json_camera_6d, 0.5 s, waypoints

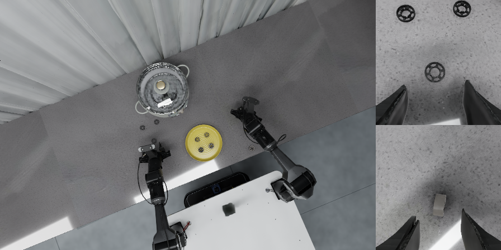R 266 -67 1135, 1 -35 94, 95 29 9, 36. L -160 109 1136, -13 -50 86, 97 -23 2, 49. Camera 1185, 0 -7 -100
{"right": {"position": [0.266, -0.067, 1.135], "rotation": [0.300, -0.892, -0.339, 0.954, 0.285, 0.094], "gripper": 0.036}, "left": {"position": [-0.160, 0.109, 1.136], "rotation": [-0.186, -0.837, -0.515, 0.974, -0.228, 0.018], "gripper": 0.049}}

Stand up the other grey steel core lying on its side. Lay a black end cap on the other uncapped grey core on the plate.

{"right": {"position": [0.268, -0.088, 1.144], "rotation": [0.282, -0.897, -0.341, 0.956, 0.294, 0.018], "gripper": 0.037}, "left": {"position": [-0.167, 0.087, 1.148], "rotation": [-0.186, -0.837, -0.514, 0.973, -0.228, 0.020], "gripper": 0.050}}
